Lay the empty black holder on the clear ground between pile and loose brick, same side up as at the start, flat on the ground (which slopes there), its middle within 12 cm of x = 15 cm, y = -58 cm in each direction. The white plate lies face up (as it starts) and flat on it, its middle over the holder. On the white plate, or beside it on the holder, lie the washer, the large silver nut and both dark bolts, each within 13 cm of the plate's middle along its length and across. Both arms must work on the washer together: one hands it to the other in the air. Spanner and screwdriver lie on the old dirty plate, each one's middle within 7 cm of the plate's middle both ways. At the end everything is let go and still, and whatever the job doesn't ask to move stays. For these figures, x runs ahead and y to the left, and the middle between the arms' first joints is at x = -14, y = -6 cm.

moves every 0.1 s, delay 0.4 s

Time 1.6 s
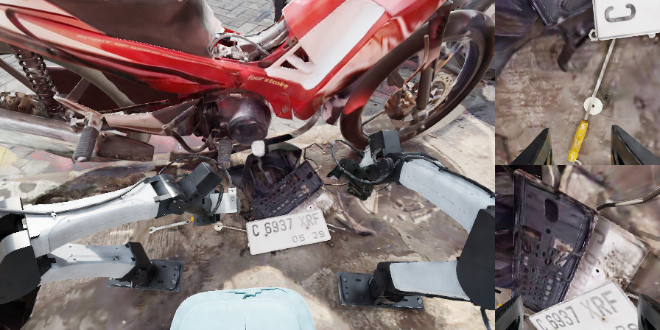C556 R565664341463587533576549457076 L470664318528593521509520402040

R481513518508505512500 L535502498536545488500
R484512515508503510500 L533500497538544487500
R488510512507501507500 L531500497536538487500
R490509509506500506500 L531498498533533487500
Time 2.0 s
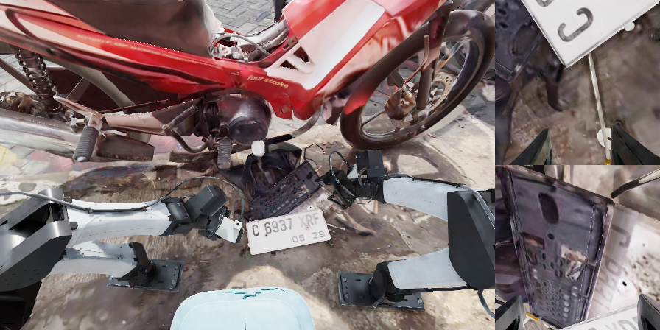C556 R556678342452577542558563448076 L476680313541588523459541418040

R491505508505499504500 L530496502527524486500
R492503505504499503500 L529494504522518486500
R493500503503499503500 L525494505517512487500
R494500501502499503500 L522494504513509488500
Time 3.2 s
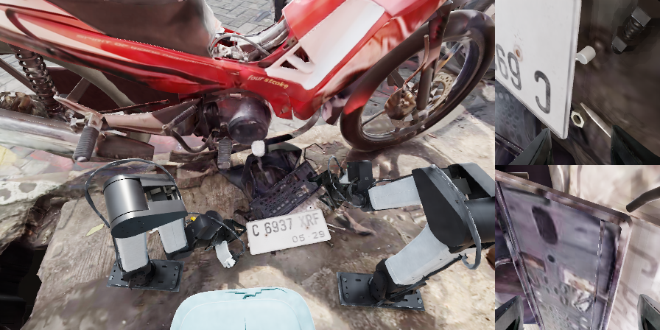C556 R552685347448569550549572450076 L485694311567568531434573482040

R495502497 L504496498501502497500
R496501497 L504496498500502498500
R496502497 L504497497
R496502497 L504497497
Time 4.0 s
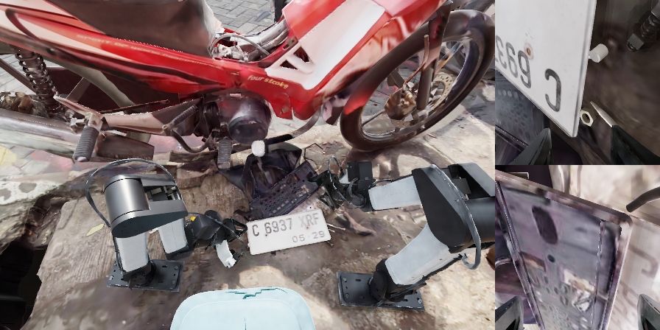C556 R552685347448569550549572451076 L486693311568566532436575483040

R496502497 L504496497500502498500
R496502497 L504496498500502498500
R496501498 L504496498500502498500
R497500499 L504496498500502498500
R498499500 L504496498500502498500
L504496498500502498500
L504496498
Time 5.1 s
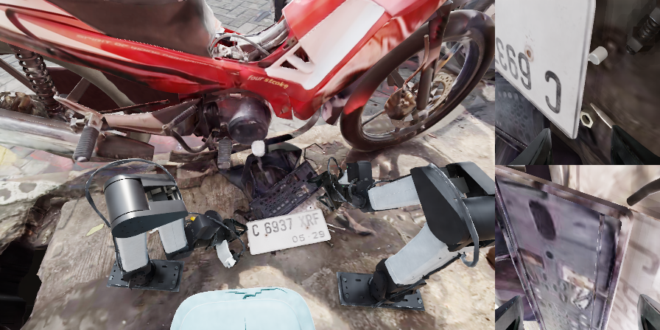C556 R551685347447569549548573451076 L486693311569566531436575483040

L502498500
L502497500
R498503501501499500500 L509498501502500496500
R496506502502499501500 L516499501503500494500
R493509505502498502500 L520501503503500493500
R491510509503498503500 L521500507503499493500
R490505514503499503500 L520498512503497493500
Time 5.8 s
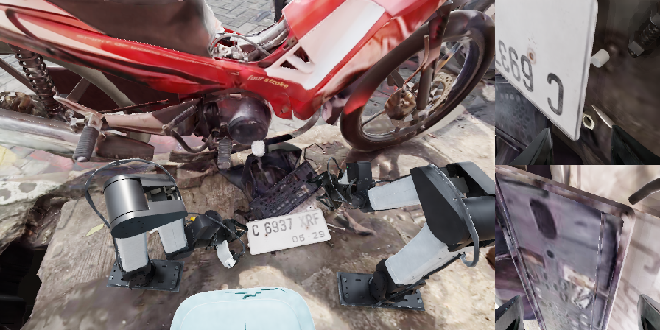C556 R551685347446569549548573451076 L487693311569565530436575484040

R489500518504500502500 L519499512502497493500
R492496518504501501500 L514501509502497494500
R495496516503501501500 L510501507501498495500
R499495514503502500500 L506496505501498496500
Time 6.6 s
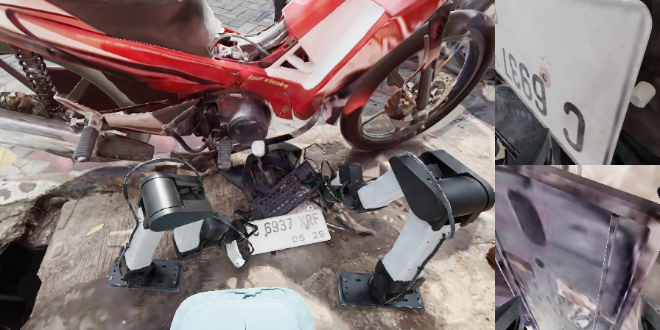C556 R546691349442566548547575453076 L495695312575559530441580488040

R501496509 L502467499503498488500
R501496509 L503469499503499488500
R501496509 L505470501503499488500
R501496509 L506476503502498490500
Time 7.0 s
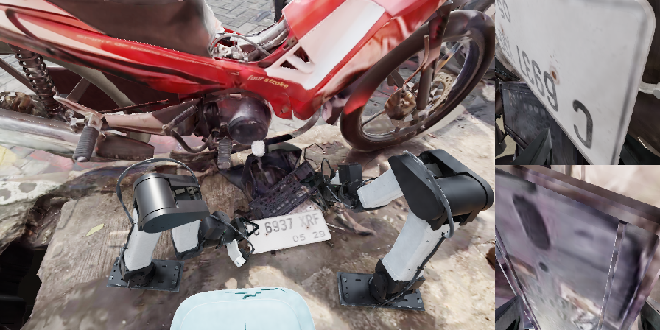C556 R546690349442566548547575453076 L496692312577556531444582490040

R501496509 L506482503501498492500
R501497507 L505486502501499494500
R502499504 L504488502500499494500
R502501502 L504488502500499495500
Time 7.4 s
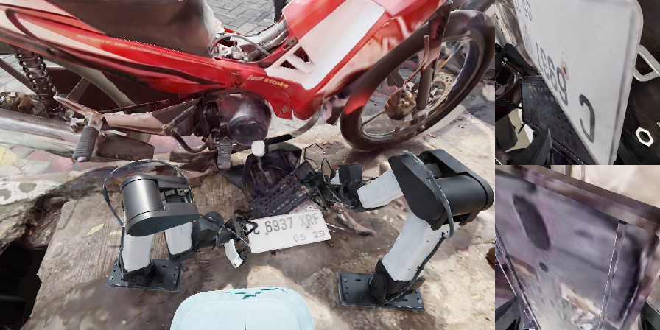C556 R546690349442566548547575453076 L495686311580550532449586492040

R502501502 L503490502500499495500
R502501502 L503490502500499495500
R502500501 L503492501500499496500
R502500501 L503492501500499496500
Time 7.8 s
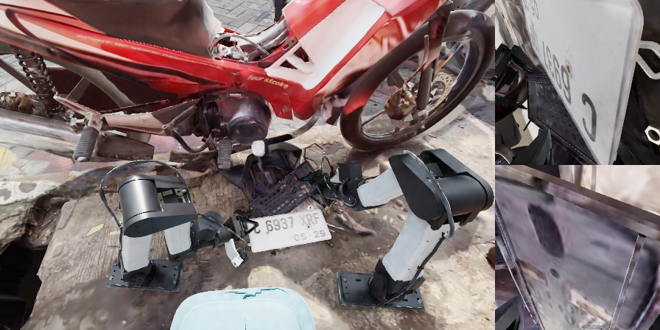C556 R545689351442565549546576454076 L496684311581549532451587492040

L503492501500499496500
L503492501500499496500
L503492502500499496500
L503492501500499496500
L503492501500499496500
L503492501500499496500
L503492502500499496500
L503492502500499496500
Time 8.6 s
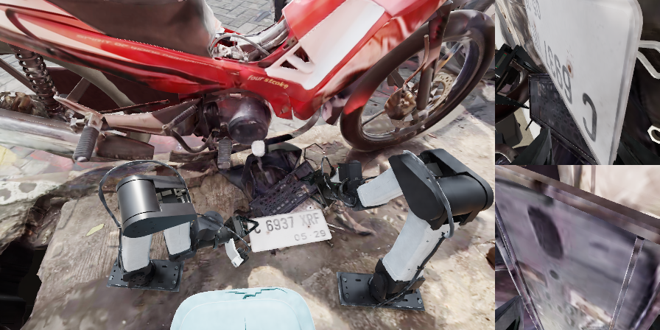C556 R546689351443565550546576454076 L496684311581548532452587492040

L503492501500499496500
L503492501500499496500
L503492501500499496500
L503492501500499496500
L502492502500499496500
L502493501501499496500
L502495501
L501496501
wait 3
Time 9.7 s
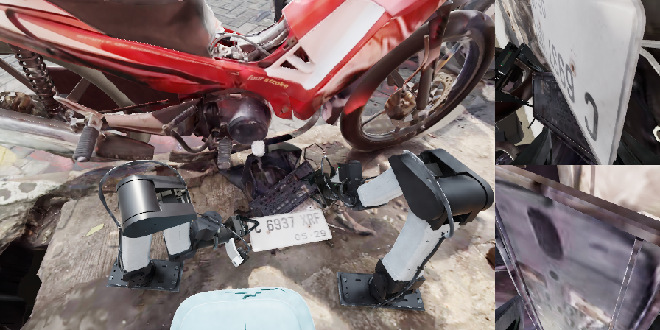C556 R546689351443565550546576454076 L497682311583546533454588492040

L500498501500499500460
L500495500500499499460
L501487499501500497482
L498487497501500498495
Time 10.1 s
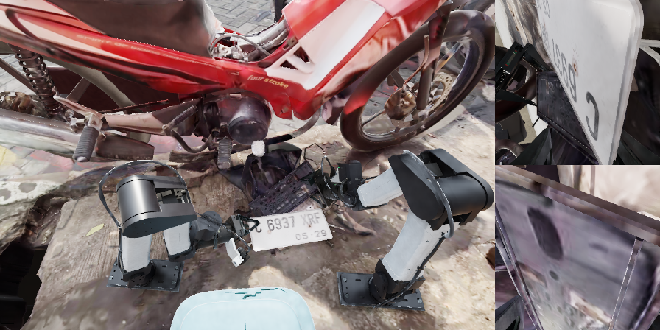C556 R546689351443565550546576454076 L497681311583545533455589493040

L496486495501500498500
L495487494501500499500
L496490494499500503500
L500485498499499504500
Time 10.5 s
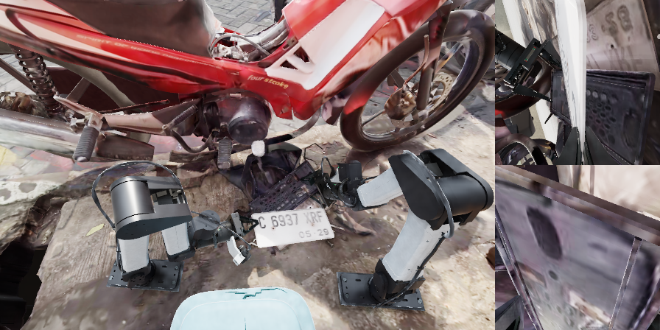C556 R546690351443566550546575454076 L499675312586537534462592494003

L499482499498498507498
L497485499496498510498
L493486498495497512498
L490489497494497514498
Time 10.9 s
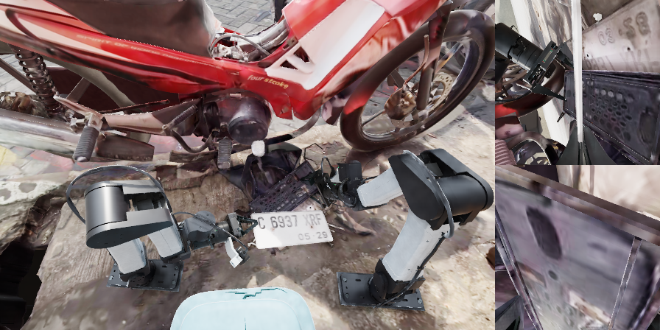C556 R546690351443566550546575454076 L498669310588534533465594495002

L484490495494497515498
L480488495493496515498
L475482495493496514498
L471476495492495513498
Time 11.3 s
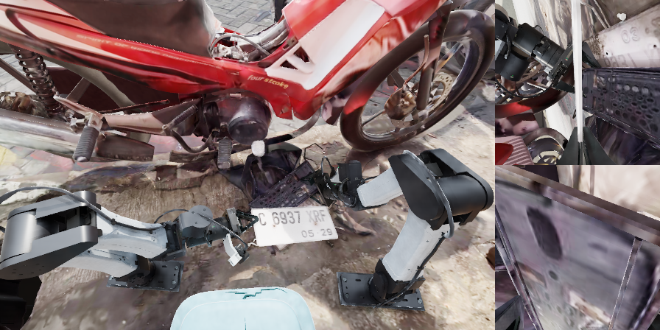C556 R546690351443566550546575454076 L498658308588535533464593495002

L466469496490494512498
L462466497489492512498
L458460500484488510498
L455456504480484508498
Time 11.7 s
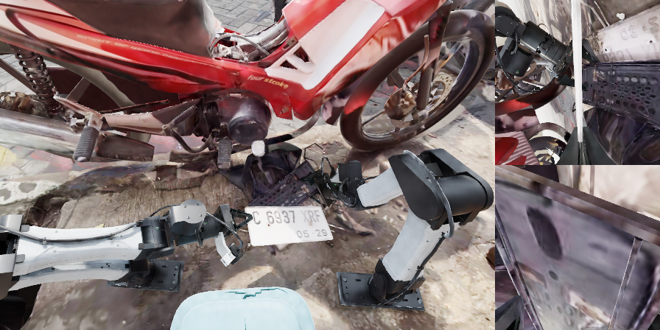C556 R546690351443566550546575454076 L493649306585542533458590492002

L458460508476481506498
L464466508474481504498
L474479506475484503498
L481486504478486502498
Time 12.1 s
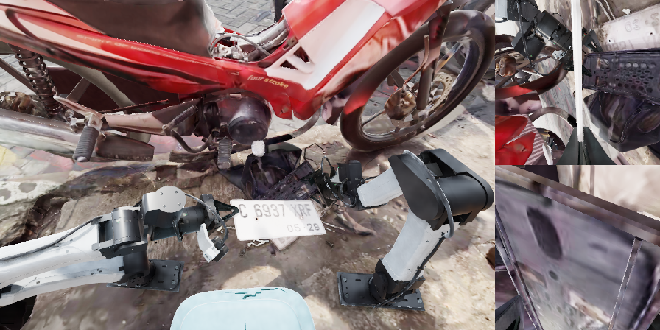C556 R546690351443566550546575454076 L484632306581547535457588481002

L488495501482490502498
L491495500487493501498
L494495499492495500498
L496493499495497499498
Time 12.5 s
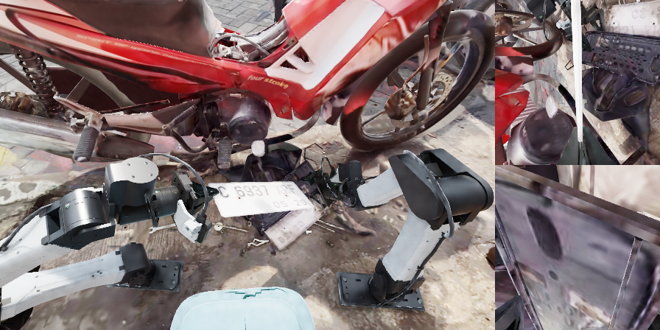C556 R546690351443566550546575454076 L475617310574554541464582456002

L498492499497499498498
L499492499
L500490500
L500490500
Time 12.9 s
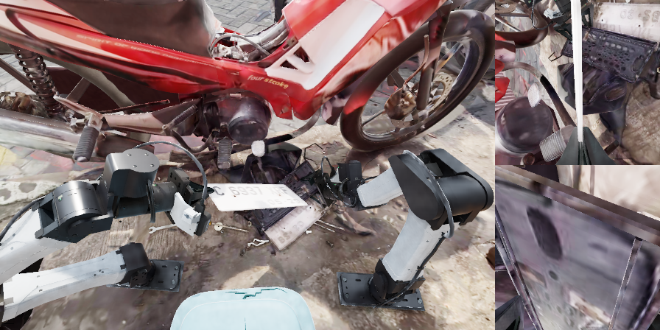C556 R546690351443566550547575454076 L472617311569561539465575444002

L500490500
L500490500
L500490500
L500490500
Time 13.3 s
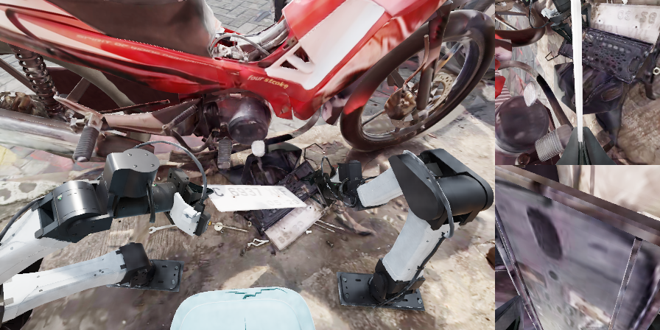C556 R546690351443566550547575454076 L472618310569562538466574442002

L500490500
L500492500
L500496500
hold
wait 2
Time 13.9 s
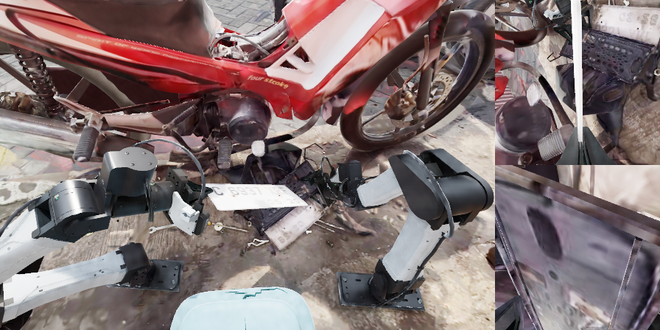C556 R546690351443566550547575454076 L472616310570561538467575442002

hold
R500497499502500501460
R500494497504499502460
R501485493508499505460
R501476491512498508463
R500470490515497511472
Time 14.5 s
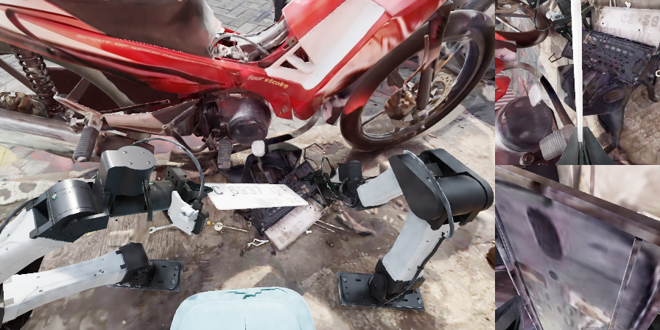C556 R546690351443566550547575454076 L472615310570560538467575442002

R501473488514498511483
R503482483510499510488
R504486481507499510491
R504485485502500507493
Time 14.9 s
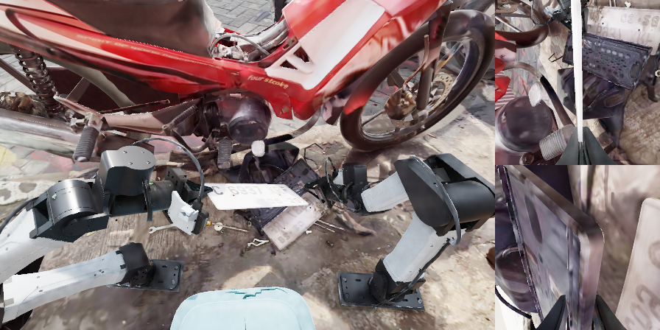C556 R546684349439558554543582462016 L472615310570561538467575442002

R500475494502499506495
R504462499501500506495
R510457498498502506495
R532469497491507508495
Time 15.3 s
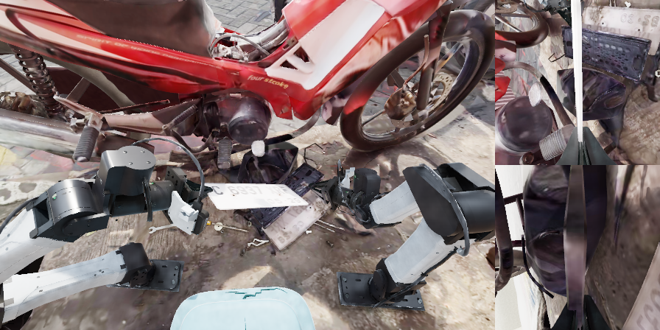C556 R547677346434546560537589473006 L472615310570561538467575442002

R550483497485511511495
R564503498482515513495
R566515498482515514495
R564515500488514513495 L504501502
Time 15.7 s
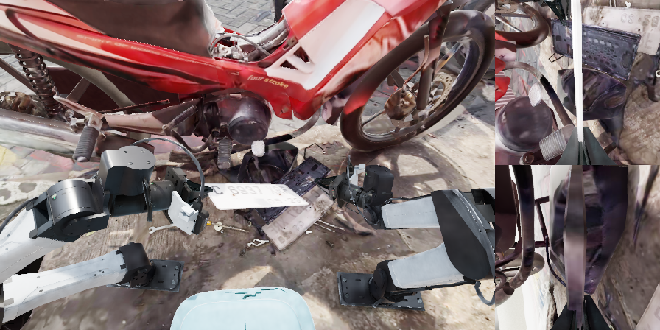C556 R551665346435541564534591476006 L472615310570561538467575442002

R564513504492515512495 L509502503
R566508505497515508495 L520506506498500499498
R568504507500515505495 L529507509498500497498
R570502506501515502495 L541509513498499495498
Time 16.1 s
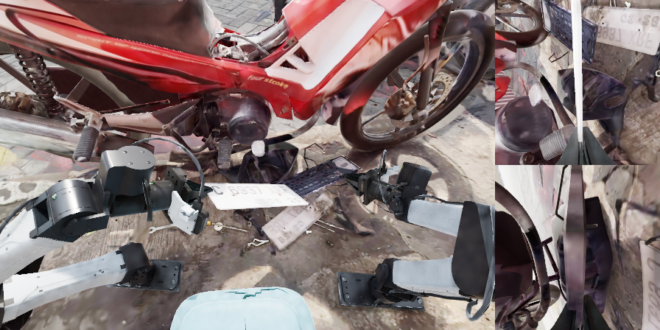C556 R576665347448545572517589457006 L472615310570561538467575442002

R571502504501515500495 L549511515498499493498
R570503500500515498495 L554514516498497492498
R569505497499515497495 L555516517498496491498
R566508494497514496495 L555513517499495488498
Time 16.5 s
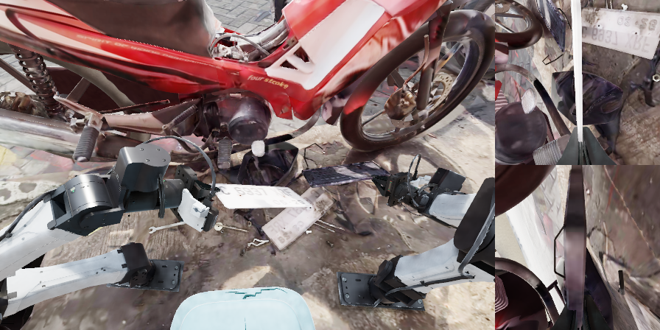C556 R602669348464548580502586449006 L477618312569563535466571439002

R564511493496513495495 L555513517500494487498
R557517492494511496495 L556513517500493485498
R551522491492509496495 L556512516500492484498
R535533494492505498495 L556511517500491482498
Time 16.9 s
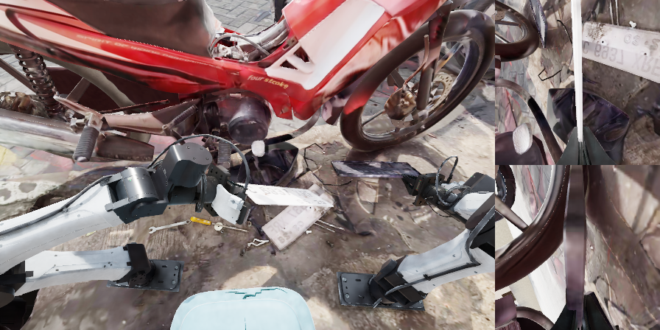C556 R627668348483549586495586450006 L494625316570564532468568435002

R522541496493502499495 L555510517500491480498
R509544499495500501495 L551506516500491479498
R505540500497499500495 L547503515500491478498
R505529503 L540497512501491478498
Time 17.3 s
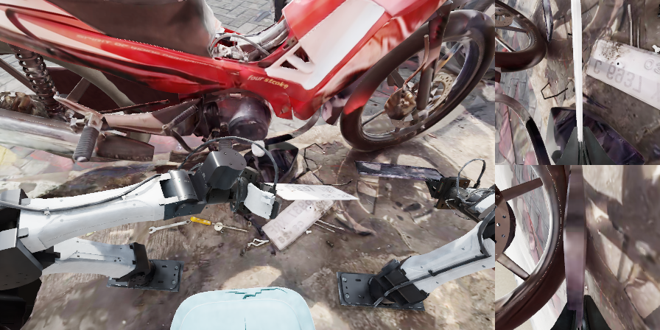C556 R646672345498554584494584446006 L511633320575558533477568431002

R505522505502499497495 L535493511501492479498
R505516505503499497495 L528489509502493481498
R503513504503499498495 L523488508502493483498
R501509503 L518486506502494485498
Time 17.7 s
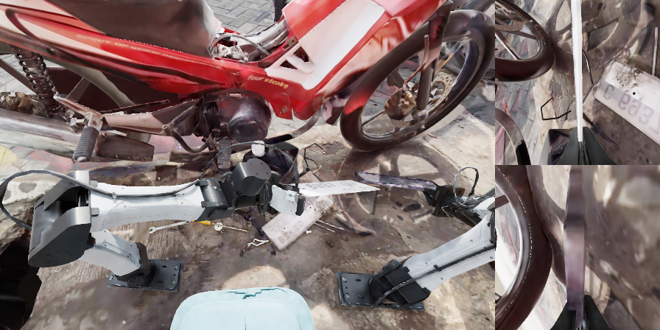C556 R649685343498561579491579439006 L526641323579549536491568427002

R500507503 L514485504502495487498
R499506502 L509485503503496490498
R498507502 L506486503503497493498
R498507501 L505489502503498495498
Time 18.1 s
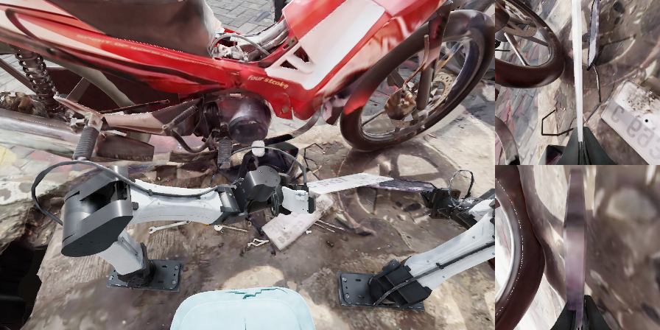C556 R650689343499561580493579439006 L534643325583540539503567426002

R498507501 L504491501502498496498
R498507501 L503493501502498496498
R497507501 L503494501502498497498
R497507501 L503494501502498497498
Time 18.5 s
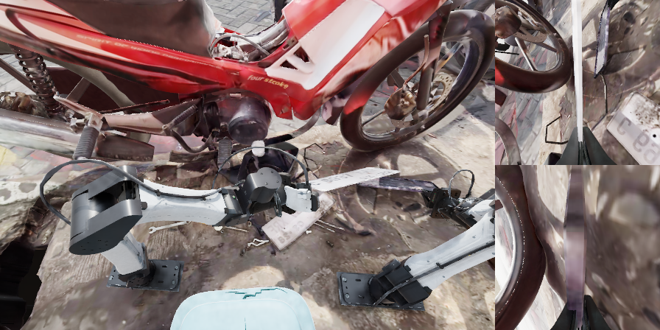C556 R651689343500560580495580440006 L536642326585534541508567426002

R497507501 L502495501502498497498
R497507501 L502495501502498497498
R497507501 L502495501502498497498
R497506501 L502495501502498497498
R498504501 L502495501502498497498
R498501501 L502496500502498498498
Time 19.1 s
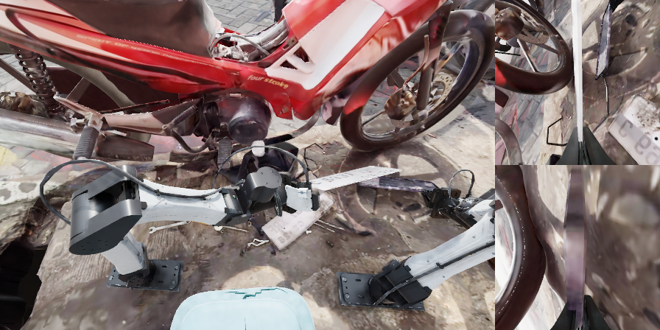C556 R651689343500560580495580440006 L536641326585534541509567426002

R498501501 L501498500
hold
hold
hold
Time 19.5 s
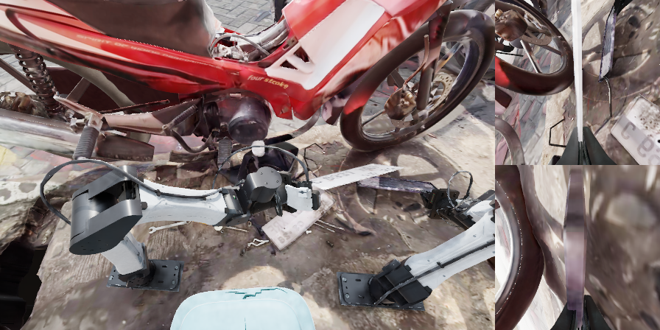C556 R650691344500560580494580440006 L537640326585532542511567427002

R498500500
hold
hold
hold
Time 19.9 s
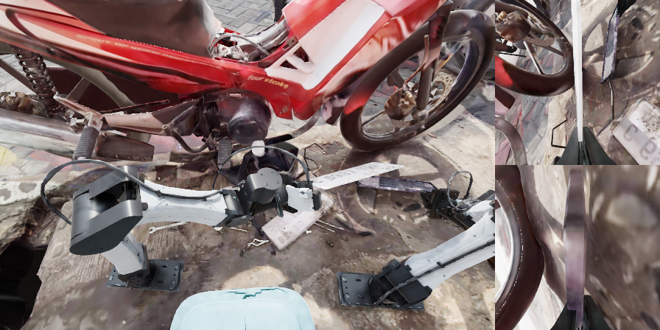C556 R650691344499559580494580441006 L537639326585531543512568427002

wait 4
R498500500500500501540
R499500500500500501540
R499501500499500501532
R500502499499500500506
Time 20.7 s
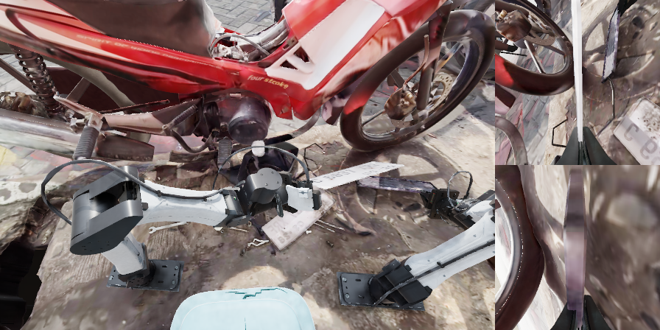C556 R650691344499559581494580441006 L537639326585531543512568427002

R500502499
R500502499
R500502499
R500502499
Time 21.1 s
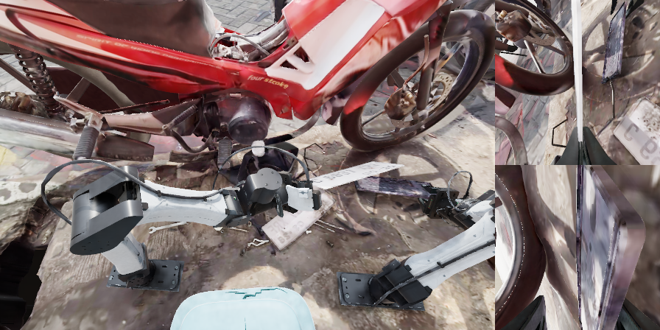C556 R650690344498558581494581442047 L537639326585531543512568427002

R500503499497501501500
R499504500495501501500
R498509500491501502500
R499512500488501502500
R501515497485502502500
R502519492482502502500
R502519487481503502500
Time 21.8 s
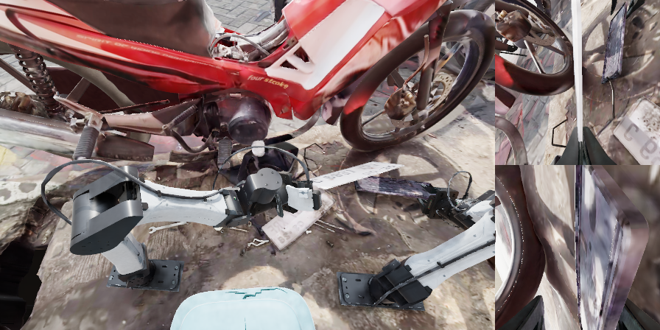C556 R649691344498559580493580441049 L537639326585531543512568427002

R502517484480502502500
R500510480485502501500
R499504477489501500500
R498487475492500500500
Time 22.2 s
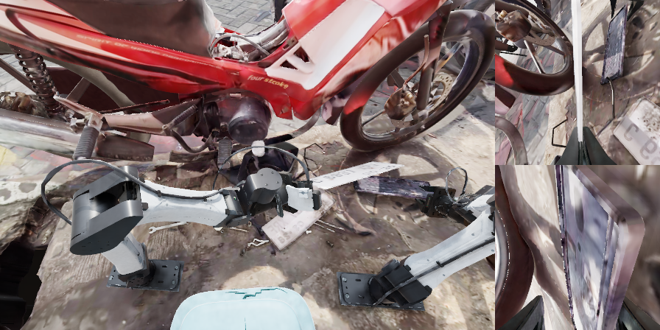C556 R649694344496567574491573433049 L537639326585531543512568427002

R498469474494499500500
R483446475495497501500
R466432477495494503500
R441434480493490507500
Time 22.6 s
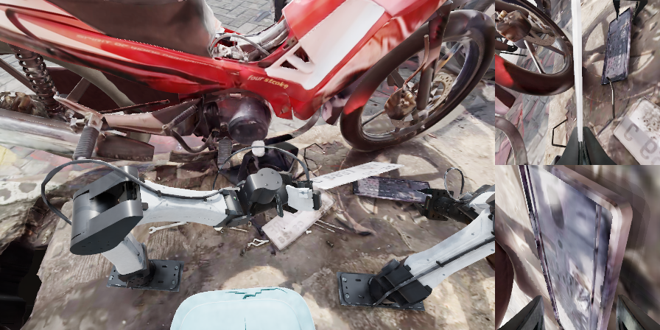C556 R648697340494575566488565425049 L537639326585531543512568427002

R422444482491488512500
R411453478490487513500
R411455473490488512500
R419448469494490508500
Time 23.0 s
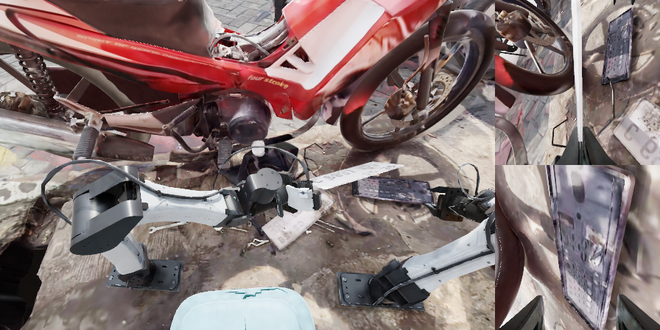C556 R646680335494576565490564424049 L537639326585531543512568428002

R426441470497491505500
R430439471500491505500
R432440471502491505500
R436443473503491505500
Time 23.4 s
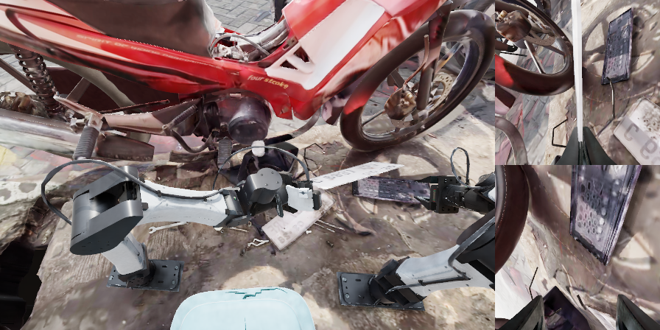C556 R623661333481577561498562421049 L537639326585531543512568428002

R438445473505491504500
R439457476504492504500
R441468479504492504500
R453490493501495504500
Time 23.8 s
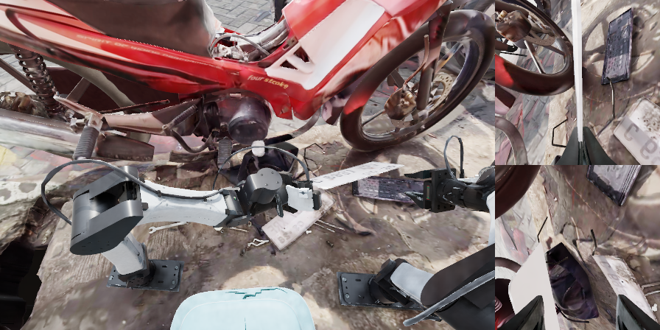C556 R603641327474573563507566426049 L537639326585531543512568428002

R467507507500499503500
R481521517498504502500
R492526523498507500500
R499517524501509498500
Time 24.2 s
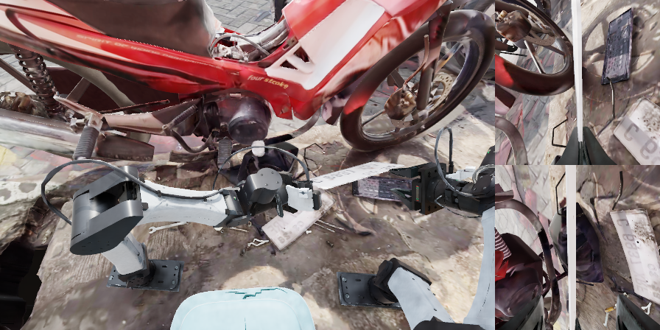C556 R585628322466568565515572433049 L537639326585531543512568428002

R502512524503509497500
R503508520503508496500
R504506515503507496500
R507502511503506496500
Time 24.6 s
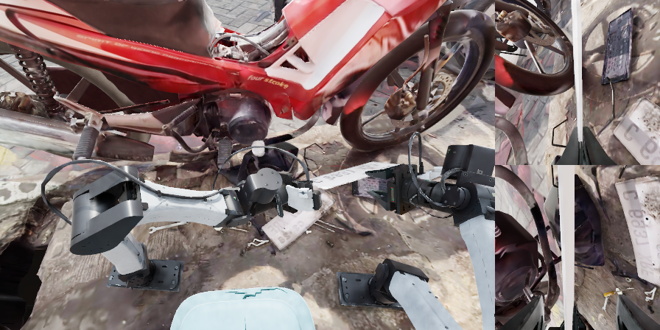C556 R572632324457566562516572433049 L537639326585531543512568428002

R508501507502505496500
R508501504502505496500
R507501502501504496500
R507501502501504496500
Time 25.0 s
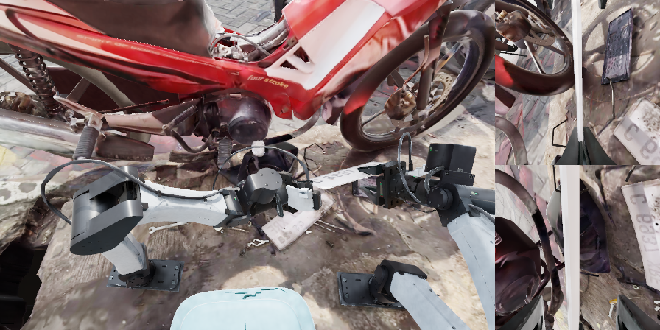C556 R570636329459566563513573433049 L537639326585531543512568428002

R506501501501503496500
R506501501501503496500
R506501501501503496500
R506501501501503496500
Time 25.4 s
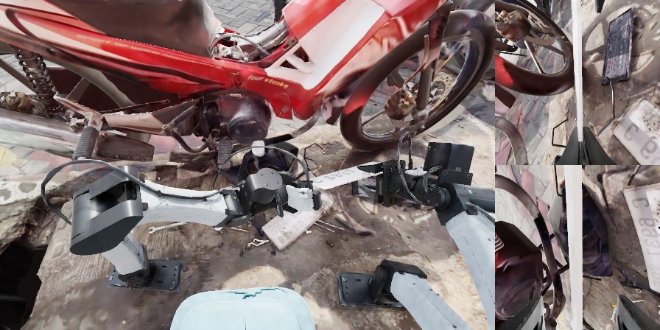C556 R571636330460565564512573433049 L537639326585531543512568428002

R506501501501503496500
R506501501501503496500
R505501501501503497500
R503500500
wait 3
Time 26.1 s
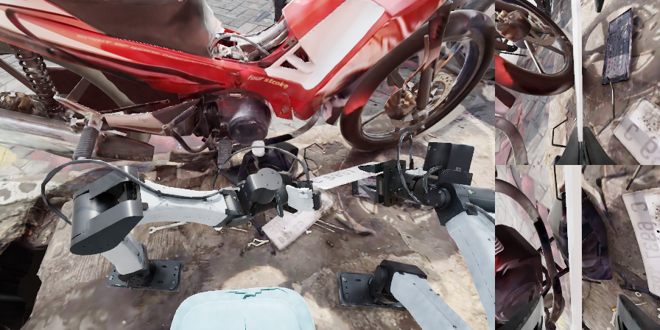C556 R572636331462566565513573433049 L537639326585531543512568427002

hold
R500500500501500500460
R500500500500500500460
R500500500500500500470
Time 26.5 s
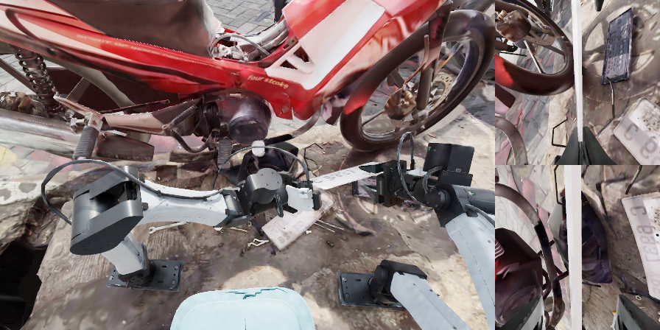C556 R572636331464566565513573433049 L537640326585531543512568427002

R500500500500500500490
hold
hold
hold
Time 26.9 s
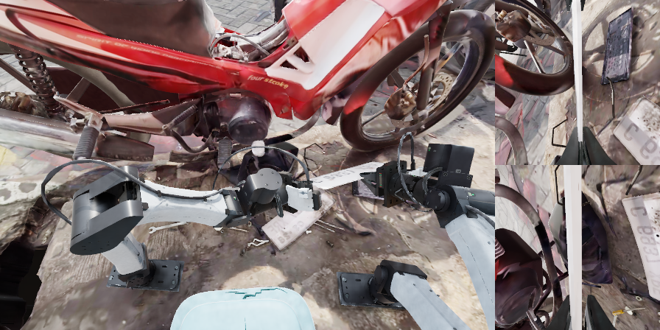C556 R572636331464566566512573433006 L537640326585531543512568428002

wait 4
L500500500499500499536
L500500500499500499536
L500502500500500500525
L499505499
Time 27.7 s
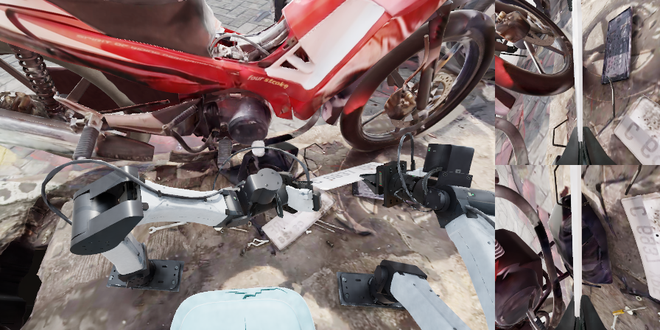C556 R572636331464566566512573433003 L537640326585531543511569428002

L499507499501501504500
L498509499501501505500
L487506494501501506500
L476504489501501507500
